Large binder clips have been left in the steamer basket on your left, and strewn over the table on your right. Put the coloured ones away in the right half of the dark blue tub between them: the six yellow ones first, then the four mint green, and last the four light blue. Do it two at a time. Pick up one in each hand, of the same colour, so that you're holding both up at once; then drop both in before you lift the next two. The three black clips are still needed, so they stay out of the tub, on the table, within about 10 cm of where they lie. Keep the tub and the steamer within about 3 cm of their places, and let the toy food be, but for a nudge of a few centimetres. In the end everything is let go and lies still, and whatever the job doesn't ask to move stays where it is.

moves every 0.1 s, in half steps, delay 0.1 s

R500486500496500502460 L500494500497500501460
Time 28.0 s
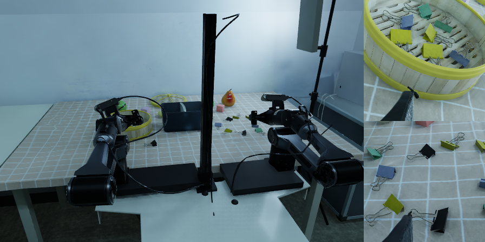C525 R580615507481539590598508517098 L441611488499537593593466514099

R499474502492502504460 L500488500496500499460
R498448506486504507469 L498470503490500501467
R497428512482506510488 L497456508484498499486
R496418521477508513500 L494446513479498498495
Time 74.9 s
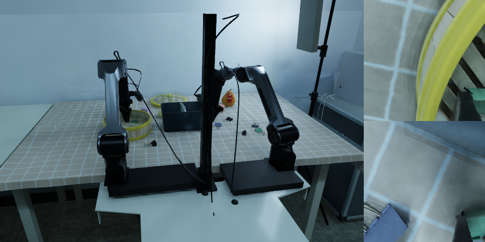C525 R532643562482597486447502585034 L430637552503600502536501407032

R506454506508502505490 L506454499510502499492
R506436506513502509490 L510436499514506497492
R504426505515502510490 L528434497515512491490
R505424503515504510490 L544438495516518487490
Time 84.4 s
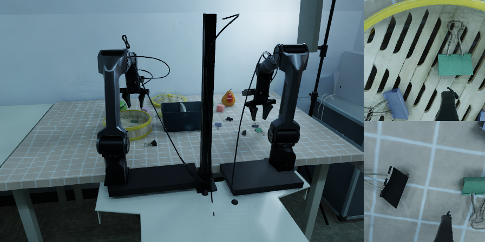C525 R585629532500600497595501530051 L442617546501599513599500486052

L486520500493496503500
L490522501493498503500
L490524501493498503500
L490520501495498504500
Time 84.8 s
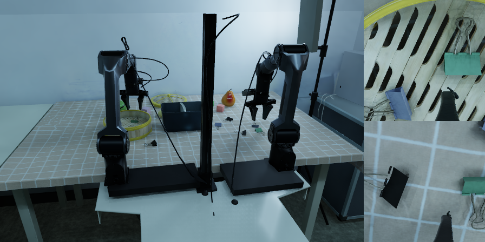C525 R585629532500600497595501530051 L441620546501599510599500488052

L492514502
L491510503
L491510503
L492508502
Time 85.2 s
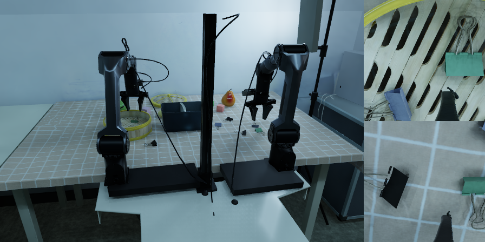C525 R585629532500600497595501530051 L441621546501600509599500488052

L491508503
L493506503
L495502504
L498498503
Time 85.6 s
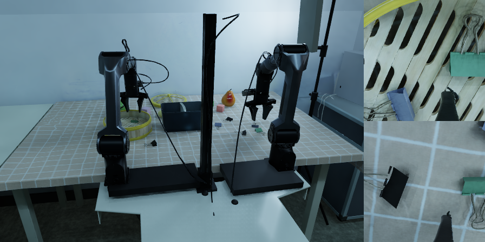C525 R585629532500600497595501530051 L441622546500600508599501488052

hold
hold
hold
R502514501 L498512503497500501500
R505530503 L498526506493500500500
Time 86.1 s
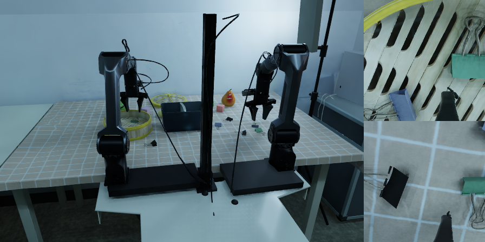C525 R585629532500600497595501530051 L440622547499600508599501488052

R508556505 L496552509488498500500
R508576505501498498500 L496570509484498499500
R507574504 L498568503486498500500
R503562502 L500558500488500500500
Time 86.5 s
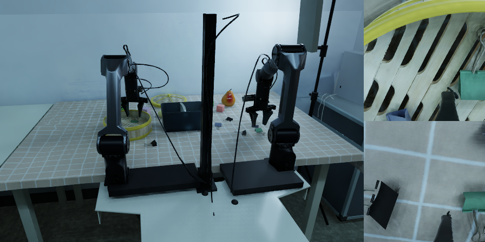C525 R586637532501600496596500529051 L440631548499600502599501489052

R502538501 L502532501493500500500
R502520501 L501514503
R502508501
R501506498
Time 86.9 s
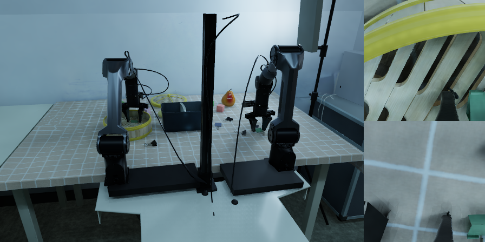C525 R586643533501600497596500529051 L440637549499600498599500489052

R501504498 L502502497
R501504498 L502502497
R501504498 L502502497
R499504497 L502502497
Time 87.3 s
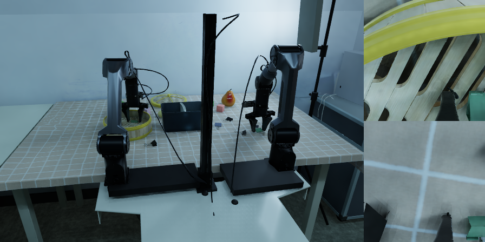C525 R586644533501600498595500530051 L440637549499600498599500489052

R499502497500500500472 L502502497500500500472
R500502500500500500472 L499504497500500500472
R499488502502500501485 L499494497500500500485
R499474502502498501492 L501482498503500499493
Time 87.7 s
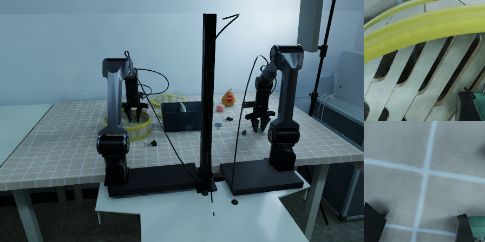C525 R587644532501600497595500530032 L440637549499600498599500490031

R488456504501490503492 L501462498507500500493
R476438508502484504492 L500444500510500499493
R460432510502476504490 L500434500514500500490
R451434509504472505490 L501432498514500500490
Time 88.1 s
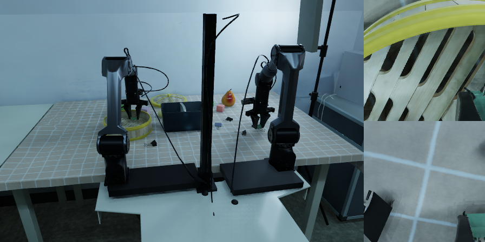C525 R585637534501600499592500538032 L440630549499600504599501490031

R446436510503470507490 L502432497514500500490
R444438509503468507490 L501432496514500500490
R442438508504466508490 L501434496514500500490
R442438508504466508490 L499434494514500500490
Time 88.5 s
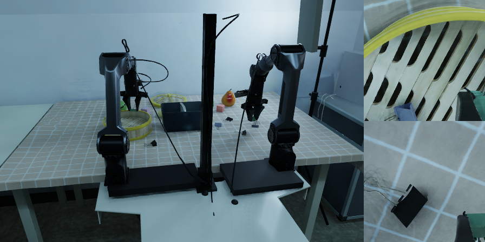C525 R578630536499600501585500552032 L440621550499599512599502490031

R459454504503478507490 L502456494509500501490
R477470499501490503490 L500476493
R488482497 L500490493
R491484496 L500494493
